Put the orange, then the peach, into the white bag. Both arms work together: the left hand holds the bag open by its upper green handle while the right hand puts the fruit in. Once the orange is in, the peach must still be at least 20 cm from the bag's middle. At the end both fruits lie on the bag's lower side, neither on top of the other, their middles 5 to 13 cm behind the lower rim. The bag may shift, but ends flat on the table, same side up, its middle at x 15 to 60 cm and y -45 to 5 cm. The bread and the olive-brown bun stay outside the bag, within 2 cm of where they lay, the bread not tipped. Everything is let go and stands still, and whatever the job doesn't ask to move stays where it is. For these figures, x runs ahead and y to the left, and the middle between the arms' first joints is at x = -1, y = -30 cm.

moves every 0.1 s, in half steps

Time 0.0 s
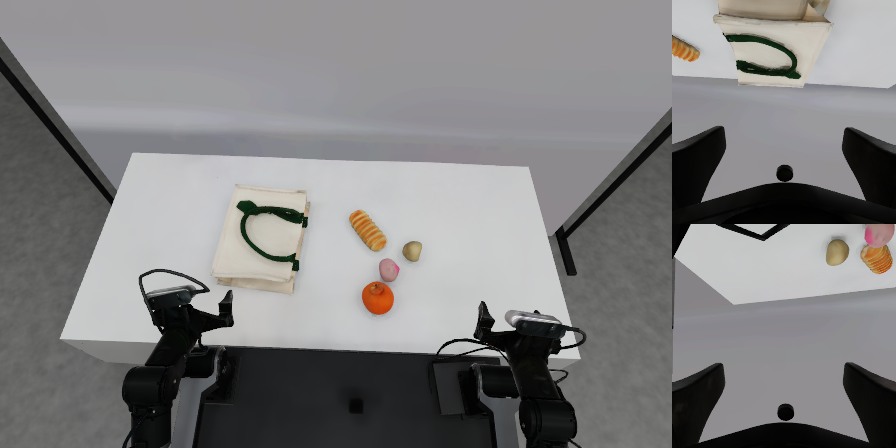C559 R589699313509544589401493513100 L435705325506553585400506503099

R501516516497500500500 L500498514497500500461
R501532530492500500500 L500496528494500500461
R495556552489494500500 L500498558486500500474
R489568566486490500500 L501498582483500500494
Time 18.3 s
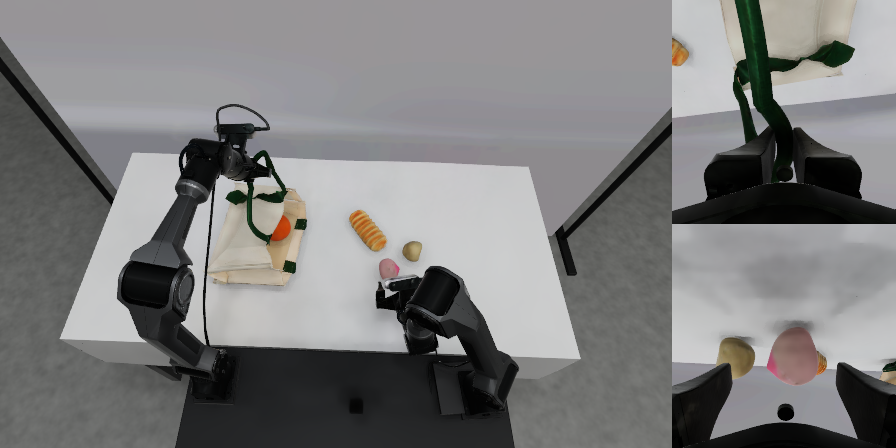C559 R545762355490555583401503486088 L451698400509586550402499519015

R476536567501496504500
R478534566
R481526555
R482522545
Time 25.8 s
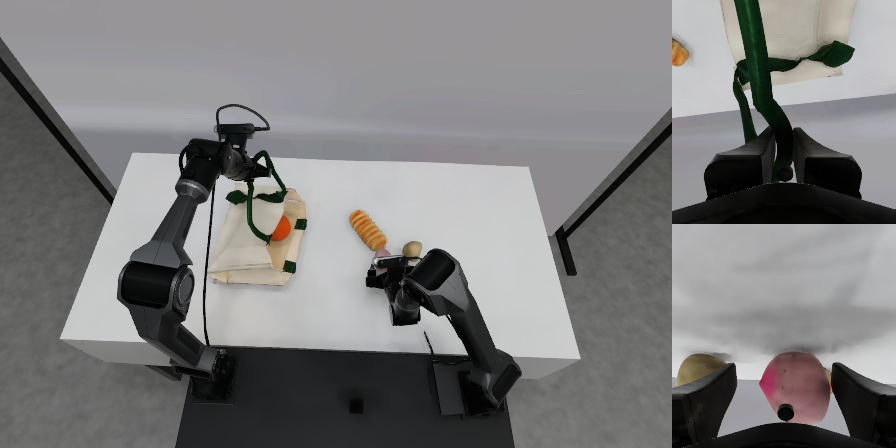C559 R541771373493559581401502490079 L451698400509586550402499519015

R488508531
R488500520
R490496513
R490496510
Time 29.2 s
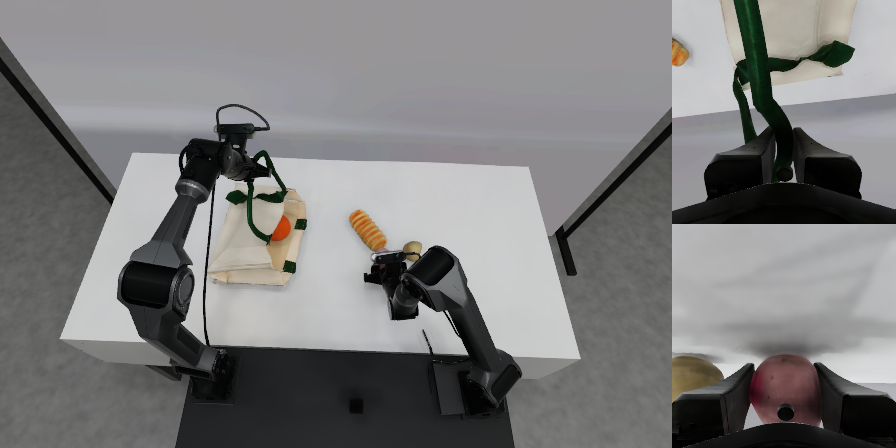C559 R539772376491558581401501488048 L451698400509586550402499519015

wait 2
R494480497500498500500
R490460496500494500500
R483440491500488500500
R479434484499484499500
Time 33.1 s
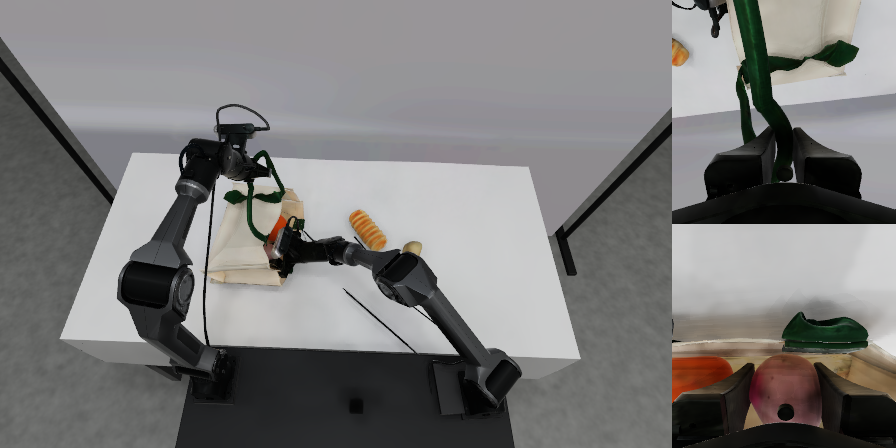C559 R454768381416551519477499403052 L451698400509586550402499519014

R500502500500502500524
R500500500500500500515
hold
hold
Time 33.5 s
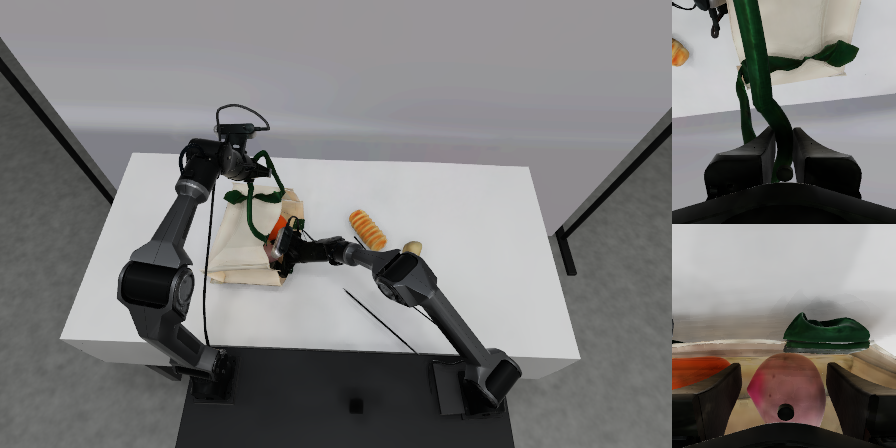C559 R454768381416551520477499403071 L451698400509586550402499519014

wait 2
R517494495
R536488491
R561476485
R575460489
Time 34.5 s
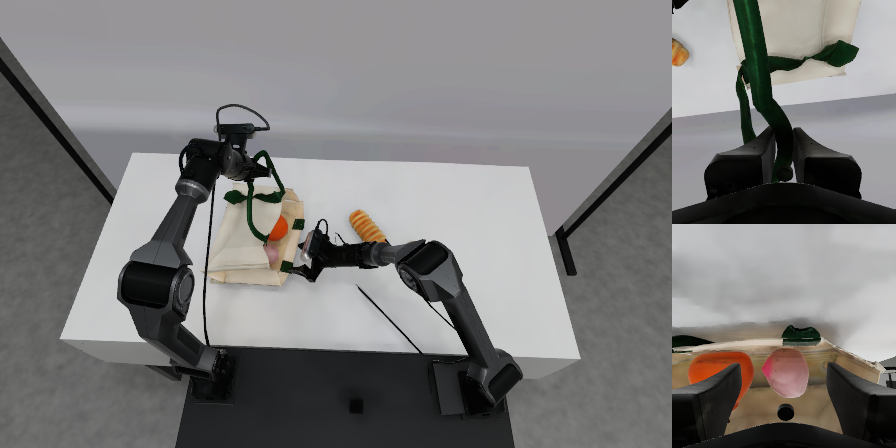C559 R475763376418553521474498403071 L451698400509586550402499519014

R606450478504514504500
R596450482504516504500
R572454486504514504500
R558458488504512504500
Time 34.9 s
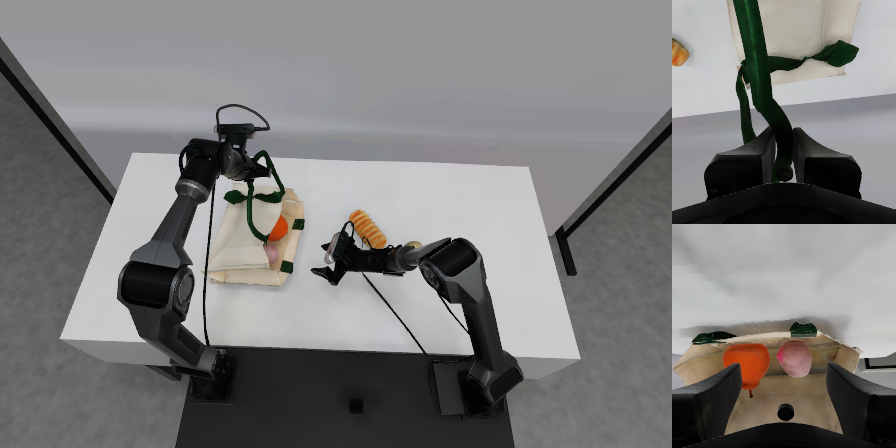C559 R492756371420553529466498406071 L451698400509586550402499519014

R533470493504506504500
R517480497
R506486500
R503488500
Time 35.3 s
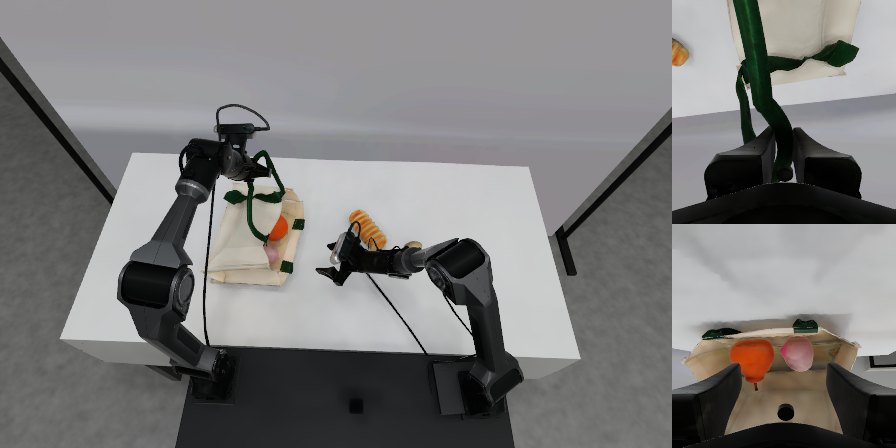C559 R495754371420552530464499407071 L451698400509586550402499519014

R503488500
R503488500
R503490500
R503494500
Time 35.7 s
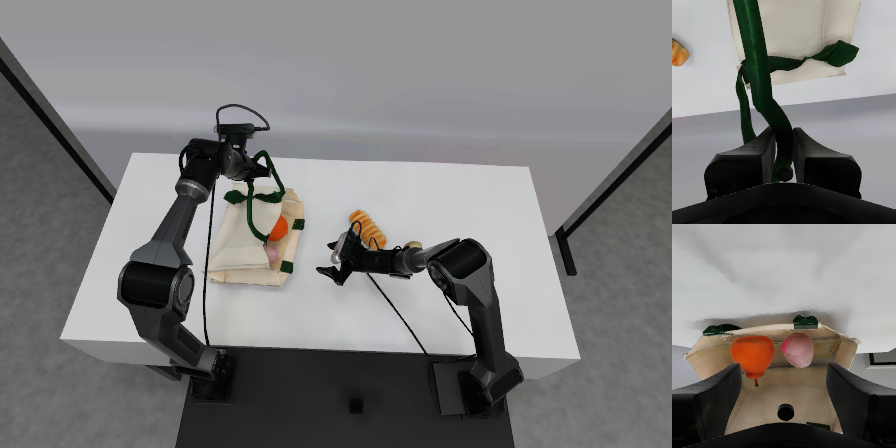C559 R495753371420551531464499407071 L451698400509586550402499519014

hold
hold
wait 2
L497520500
L493540501
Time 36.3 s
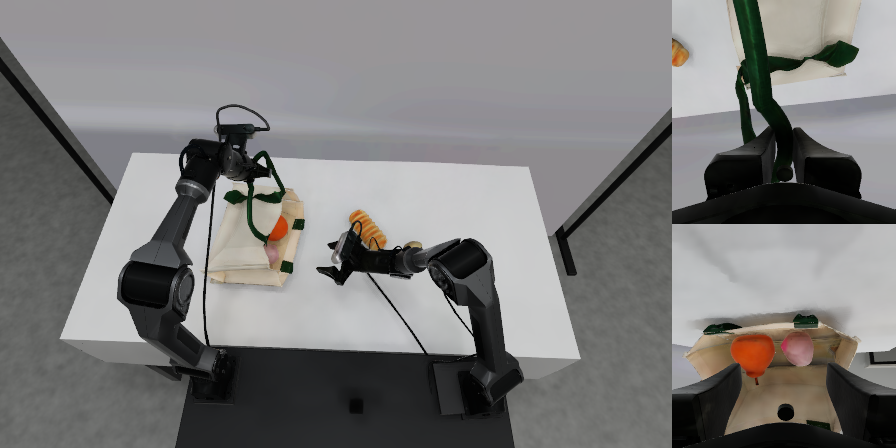C559 R495753371419551531464499407071 L451699400509586550402499519014

L487572504497494500490
L482594504496488501490
L466600508493482501490
L449600510493476501490
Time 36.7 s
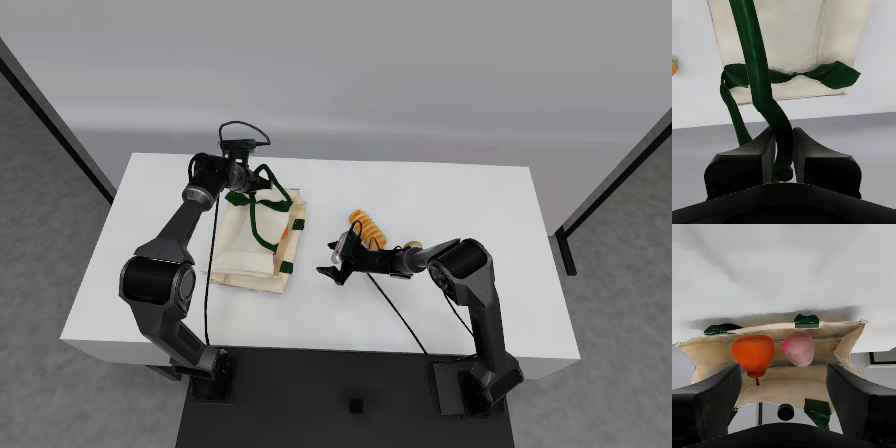C559 R495753371419551531464499407071 L450711400507587548401499516014

L435596513493474501490
L428594512493476501490
L435602507490480501490
L443606505490484501490
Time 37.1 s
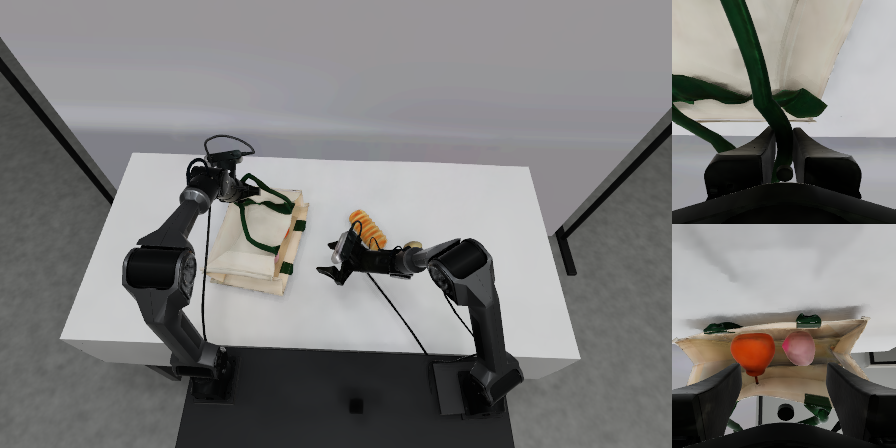C559 R495753371419551531464499407071 L438727402500589546400499501014

L459602501490488501490
L469594499490490501490
L480574497493494501490
L485558495496496501490
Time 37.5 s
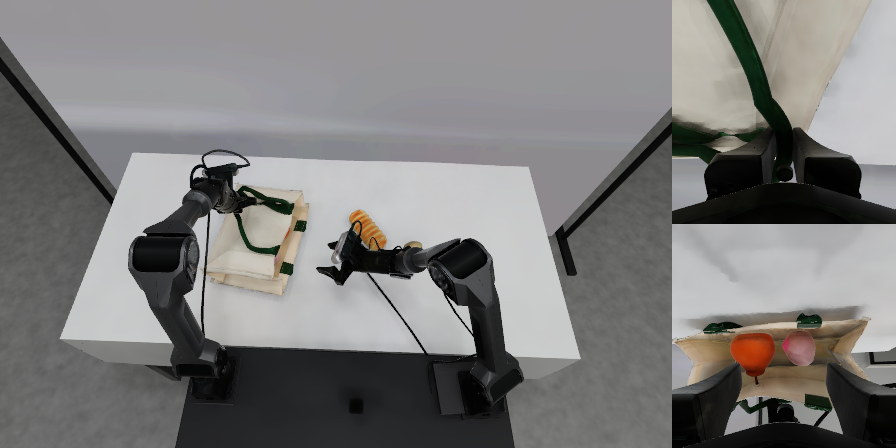C559 R495753371419551531464499407071 L433739403498591541400499496014

L490536496
L493520498
L494510500
L496506501
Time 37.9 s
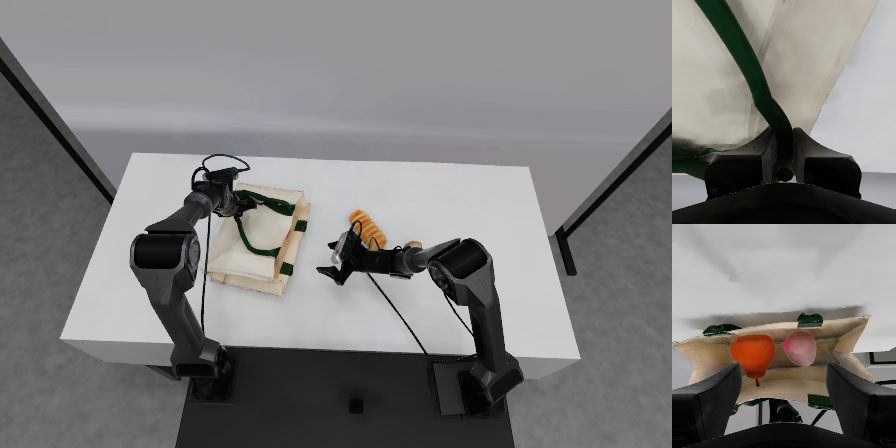C559 R495753371419551531464499407071 L433743402497592540400499496014

L496506501
L496506501
L496504501
L497502503
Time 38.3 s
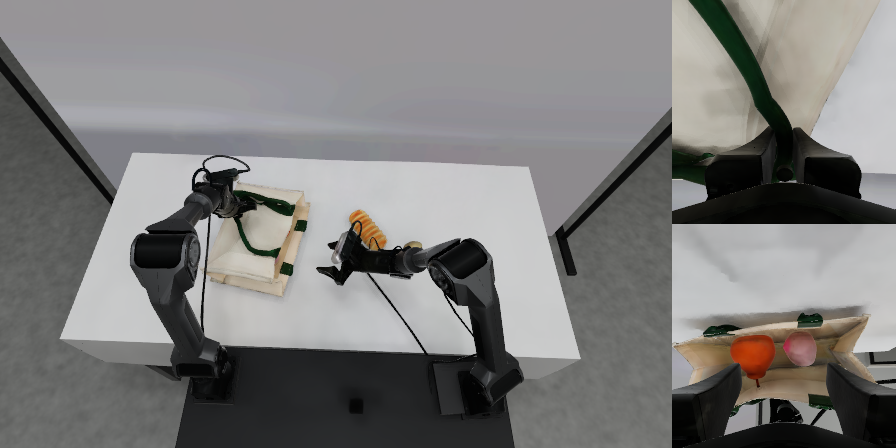C559 R495753371419551531464499407071 L433744402497592540400498496014

hold
hold
hold
L500498500500500500537
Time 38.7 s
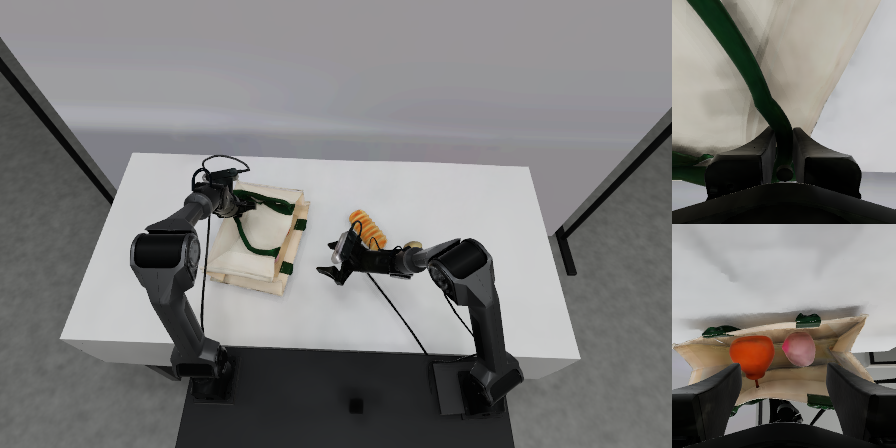C559 R495753371419551531464499407071 L432744402497591541400498496018

L500500500500500500537
L500500497499500499528
L500502494497500500508
L500502494
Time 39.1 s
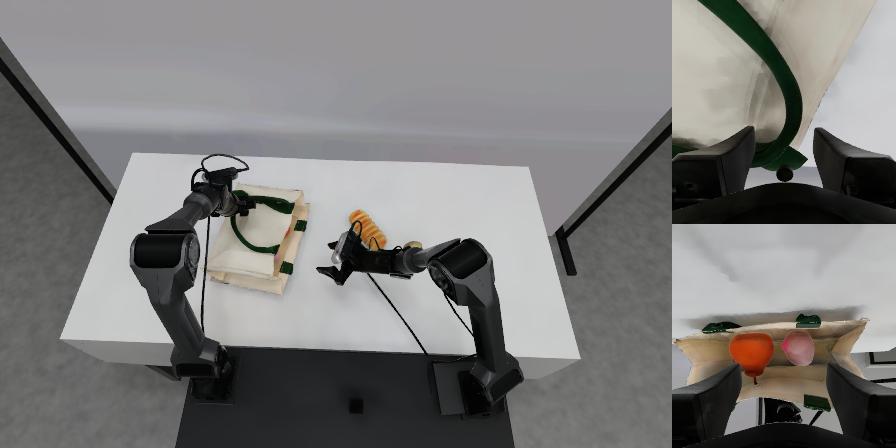C559 R495753371419551531464499407071 L432744403497591542400499495049

L500502494
L500502494
L500484489
L500464486500500500500
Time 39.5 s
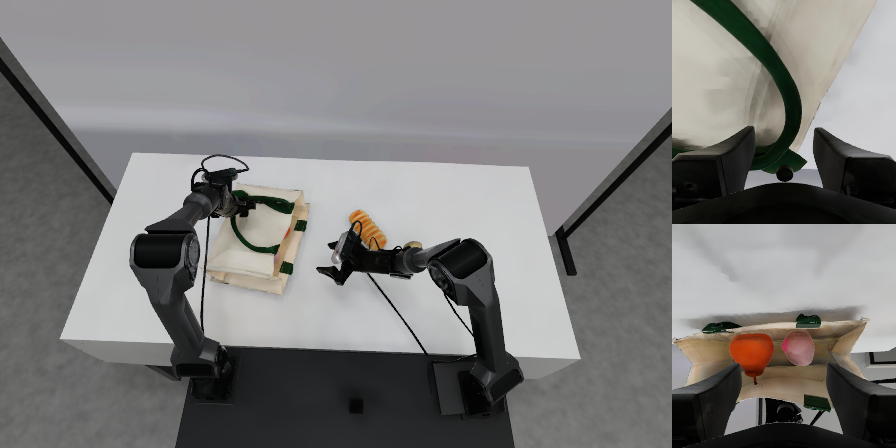C559 R495753371419551531464499407071 L432743402497591541400498495049

L501430469507500499500
L502406456513500499500
L505406434517500500500
L507418418517500500500
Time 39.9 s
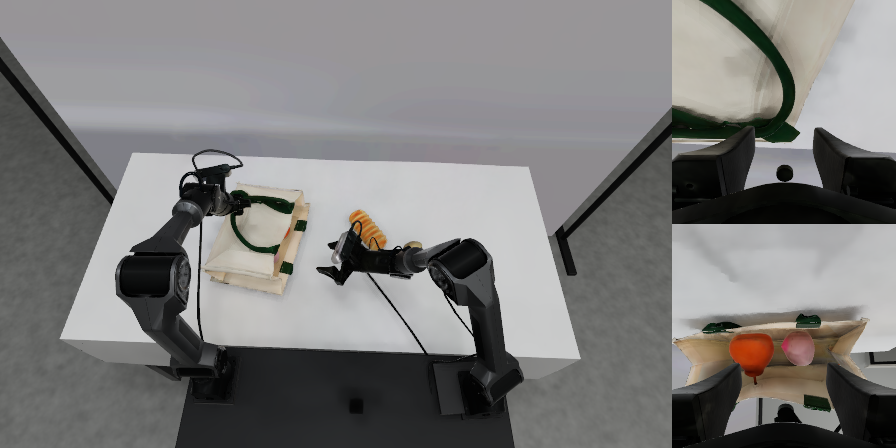C559 R495753371419551531464499407071 L432731396497589546400499495049

L507440418517500500500
L504454424517500500500
L504468443514500500500
L505474459514502500500
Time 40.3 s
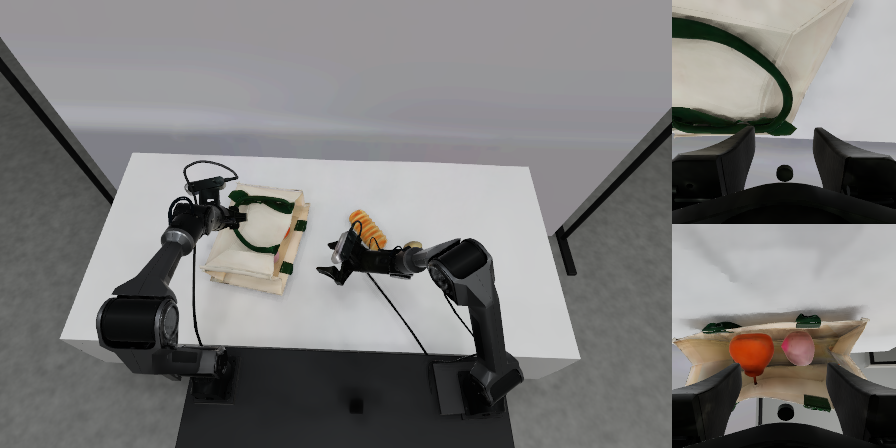C559 R495753371419551531464499407071 L432723383496585552400499494049

L503482480508502500500
L503488494506502500500
L504492501
L504494501
L504494501
L504494501
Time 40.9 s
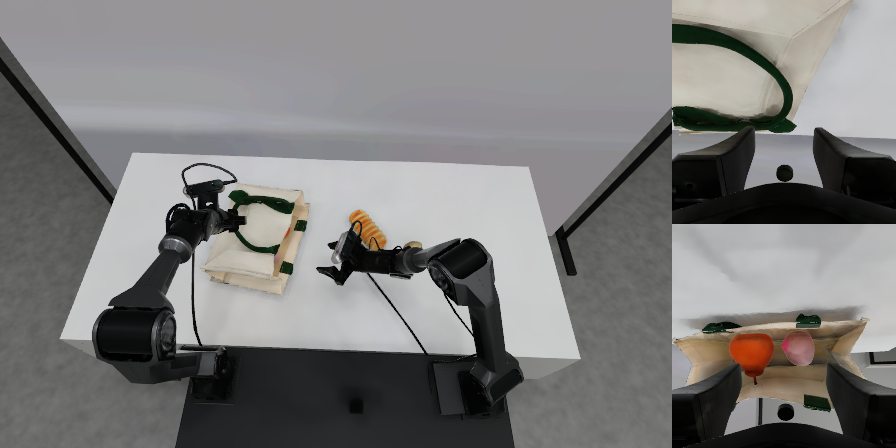C559 R495753371419551531464499407071 L432721380496584555400499495049

L501494501
hold
hold
hold
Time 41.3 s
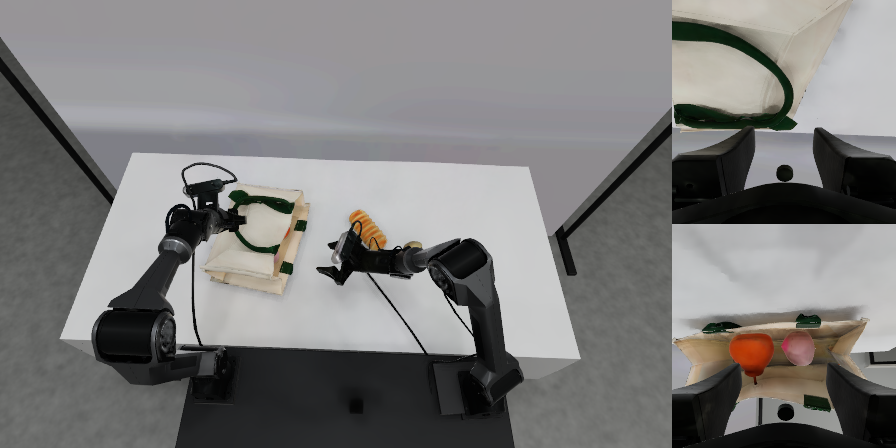C559 R495753371419551531464499407071 L433721381497583555400499495049

hold
hold
hold
hold
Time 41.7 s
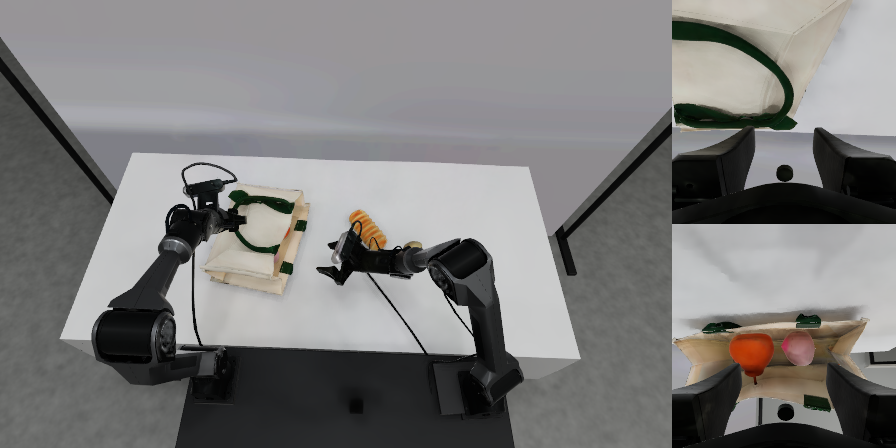C559 R495753371419551531464499407071 L433720381497583556400499495049

hold
hold
hold
hold
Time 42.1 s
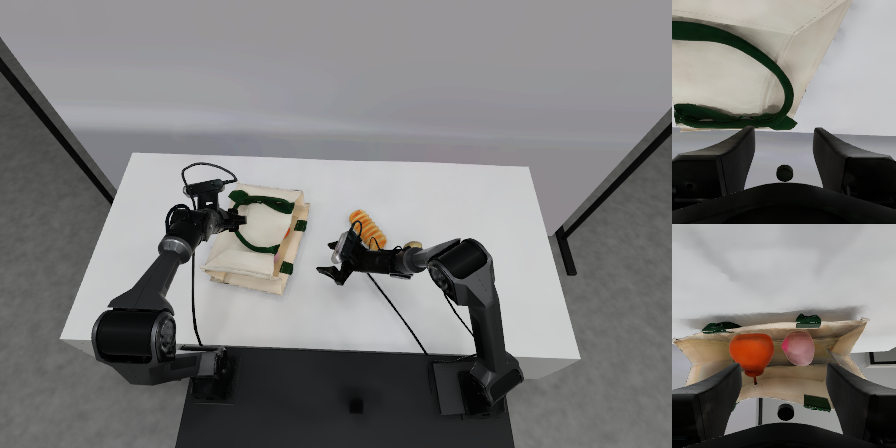C559 R495753371419551531464499407071 L433720381497583556400499495049

hold
hold
hold
hold
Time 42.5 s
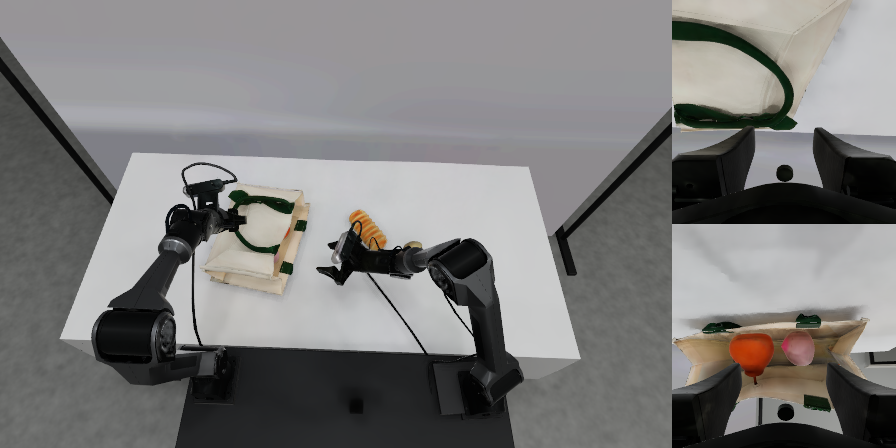C559 R495753371419551531464499407071 L433720381497583556400499495049

done
